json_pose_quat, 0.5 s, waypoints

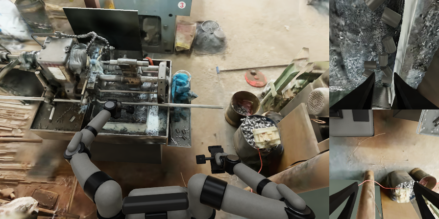R 216 -292 144, 13 7 -99, 99 0 13, 89. L 537 239 101, -1 11 -99, -100 7 2, 30. Camera -38 -24 1223, 47 -3 -88, -6 -100 0
{"right": {"position": [0.216, -0.292, 0.144], "rotation": [0.020, 0.703, 0.707, 0.069], "gripper": 0.089}, "left": {"position": [0.537, 0.239, 0.101], "rotation": [0.036, -0.679, 0.732, 0.045], "gripper": 0.030}}

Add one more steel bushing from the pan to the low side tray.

{"right": {"rotation": [0.020, 0.704, 0.707, 0.069]}, "left": {"position": [0.543, 0.243, 0.042], "rotation": [0.038, -0.677, 0.734, 0.044], "gripper": 0.031}}
